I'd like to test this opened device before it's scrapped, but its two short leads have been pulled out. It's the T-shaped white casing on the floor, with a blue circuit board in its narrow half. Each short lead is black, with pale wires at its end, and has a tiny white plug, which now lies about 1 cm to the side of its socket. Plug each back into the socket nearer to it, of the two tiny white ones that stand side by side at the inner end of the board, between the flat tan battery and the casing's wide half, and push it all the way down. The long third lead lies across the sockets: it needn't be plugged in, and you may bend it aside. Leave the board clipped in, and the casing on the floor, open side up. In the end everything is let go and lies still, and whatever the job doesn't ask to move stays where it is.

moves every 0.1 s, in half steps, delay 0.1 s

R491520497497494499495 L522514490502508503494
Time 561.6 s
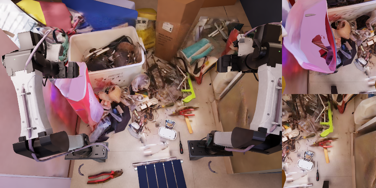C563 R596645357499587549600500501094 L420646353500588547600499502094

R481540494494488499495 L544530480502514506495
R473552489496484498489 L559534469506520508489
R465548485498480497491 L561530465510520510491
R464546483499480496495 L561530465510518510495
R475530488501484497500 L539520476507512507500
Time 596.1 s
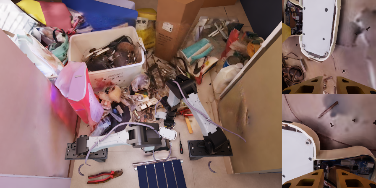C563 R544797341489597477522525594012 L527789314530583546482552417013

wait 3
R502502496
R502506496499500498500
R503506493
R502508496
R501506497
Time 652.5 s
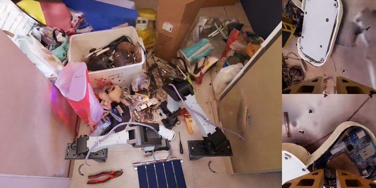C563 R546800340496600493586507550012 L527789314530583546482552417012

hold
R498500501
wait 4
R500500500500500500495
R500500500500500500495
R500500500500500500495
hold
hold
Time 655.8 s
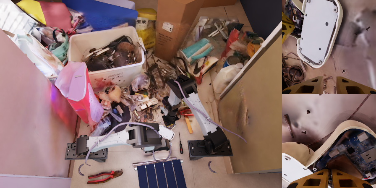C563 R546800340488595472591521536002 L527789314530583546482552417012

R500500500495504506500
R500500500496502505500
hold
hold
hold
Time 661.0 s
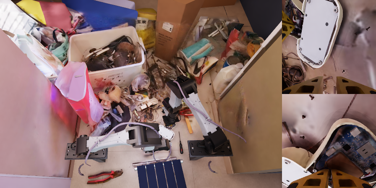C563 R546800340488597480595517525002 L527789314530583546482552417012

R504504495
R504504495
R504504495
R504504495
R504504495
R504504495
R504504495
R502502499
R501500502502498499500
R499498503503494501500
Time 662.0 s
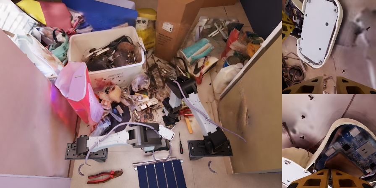C563 R546800340488597480595517524002 L527789314530583546482552417012

R501496502504490502500
R500496500502486503500
R500494500502482503500
R500494500502482503500
R500492500502482503500
R498494501504486502500
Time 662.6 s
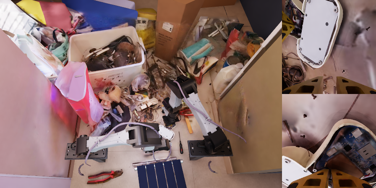C563 R546800340488597480594518529002 L527789314530583546482552417012

R498494501504490502500
R500494500501492502500
R502494499501492502500
R500494500501494502500
R500494500
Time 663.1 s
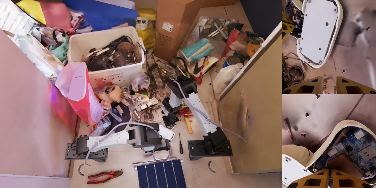C563 R546800340487597480592519533002 L527789314530583546482552417012

R500494500
R500494500
R499494503
R498494504
R496494508
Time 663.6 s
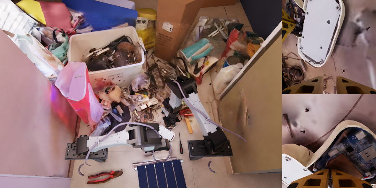C563 R546800339488597479592519535002 L527789314530583546482552417012

R493494515
R493496515
R493496515
R493496515
R495494513
R496494512
R498496508
R501498504
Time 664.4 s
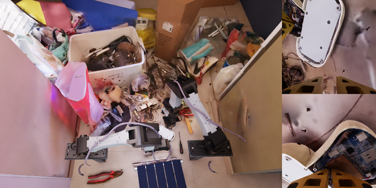C563 R546799340488597479592519535002 L527789314530583546482552417012

hold
R503498501
hold
hold
hold
hold
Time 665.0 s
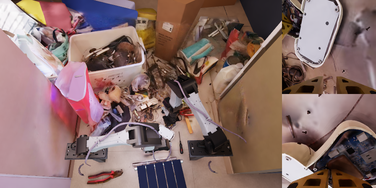C563 R546799340487597480592519534002 L527789314530583546482552417012

hold
hold
hold
R502502496499500498505
R505502494
R505502494
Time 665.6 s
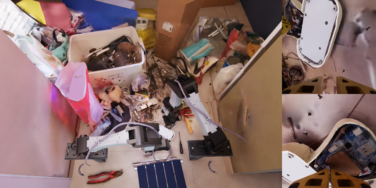C563 R546798341487597480592519534000 L527789314530583546482552417012

R500500500500500500500
R500500500
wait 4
R502480503500500500514
R505462504500500500506
R506434501501500502528
R509418492500500500527
R508428480500498500530
R507446478500498500516
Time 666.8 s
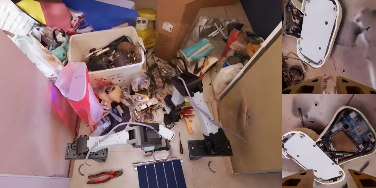C563 R547787340486597481592519534038 L527789314530583546482552417012

R505474479497498499507
R503492486
R500500493
R500500493
R500500493
R500500493
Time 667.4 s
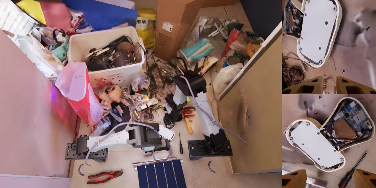C563 R548782339486597482592519534049 L527789314530583546482552417012

R498500494
R499500496
hold
hold
R480502506500498500495
R460504513500500500495
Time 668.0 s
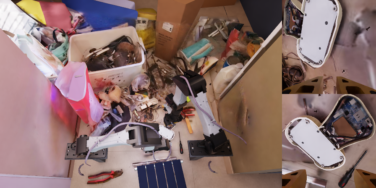C563 R548782338487597480592519534048 L527789314530583546482552417012

R433512526503500501490
R416520533503502501490
R436524520500504500490
R446542506496506498490
R450556498492506496490
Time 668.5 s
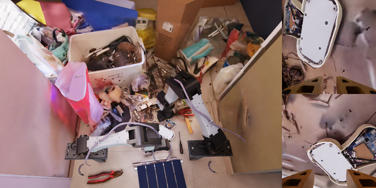C563 R535782345485598484591520537030 L527789314530583546482552417012

R456554496495506496490
R462564490496506498490
R473574485495506496490
R479576480495504496492
R490570475495504496494
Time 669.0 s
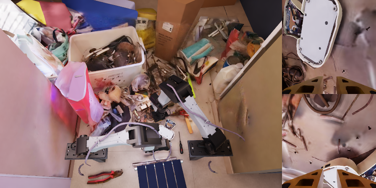C563 R526792345486597482591520536011 L527789314530583546482552417012

R494560480496504498495
R495550486499504498495
R501536487
R504526488
R510524486
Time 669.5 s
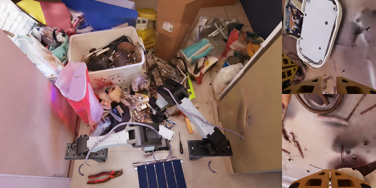C563 R525798343487597481592519535000 L527789314530583546482552417012

R516522482
R524522474498502497505
R529522471
R527520476
R525518480
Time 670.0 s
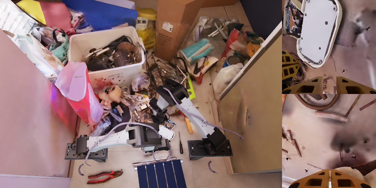C563 R526799342487597481592519535000 L527789314530583546482552417012

R524516481
R522516483
R517514489
R515514490
R515514490
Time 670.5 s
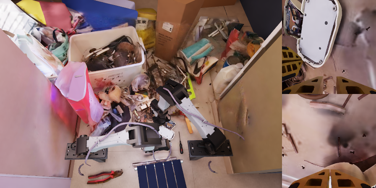C563 R528800340487597481592519535000 L527789314530583546482552417012

R516514491
R513514491
R515514490
R514512493
R513512491
R513512491
R510510490
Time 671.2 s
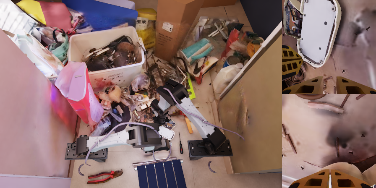C563 R529800340487597481592519534000 L527789314530583546482552417012

R505504497
hold
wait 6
R499496503
R499492503
R499486503
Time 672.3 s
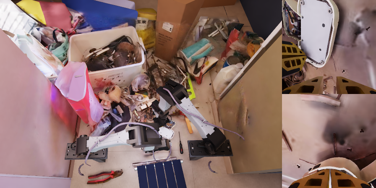C563 R530801338487597480592519534000 L527789314530583546482552417012

R498482504
R494476509
R490470514
R487462516
R483456521506500505500
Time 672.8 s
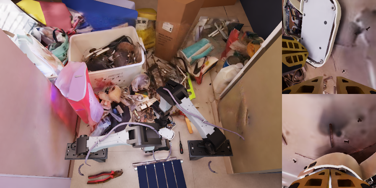C563 R532801336489597478592518534000 L527789314530583546482552417012

R481448525506500505500
R479444526506500505500
R479436526506500505500
R481430522503500505500
R484426518503500505500
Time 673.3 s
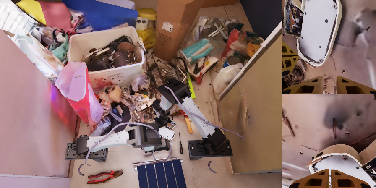C563 R532794336488597479592518534000 L527789314530583546482552417012

R483424521506500505500
R484442518505500504500
R484460518505500504500
R487474516
R489476512
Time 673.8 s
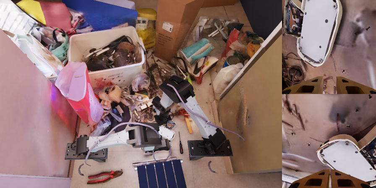C563 R531787338488597479592519534000 L527789314530583546482552417012

R489476512
R489476512
R486480515
R490488510
R497496502
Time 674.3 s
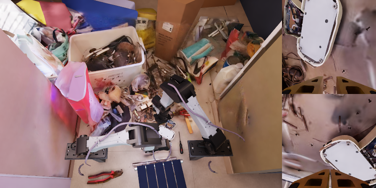C563 R530784339487597481592519534000 L527789314530583546482552417012

hold
hold
R500480500500500500540
R500460500500500500540
R497444502501500502540
R493440507502500503540
